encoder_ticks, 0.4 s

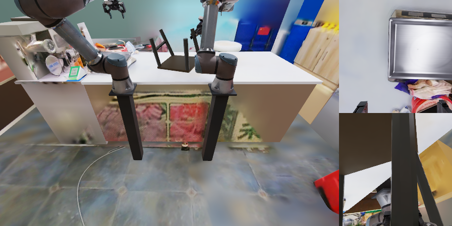R joints 80 -64 77 -44 -64 -146, 451 -175 259, -69 57 -45, -72 -64 29, 33. L joints 73 -125 113 -102 -82 -15, 372 413 411, 44 1 -90, -1 100 0, 88. Camera -962 -5 534, 79 2 -61, 2 -100 -1
2961,1321,2930,1546,1319,388,33,2875,623,3333,886,1113,1872,88

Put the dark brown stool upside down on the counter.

2933,1355,2947,1544,1317,327,0,2875,623,3333,886,1113,1872,88
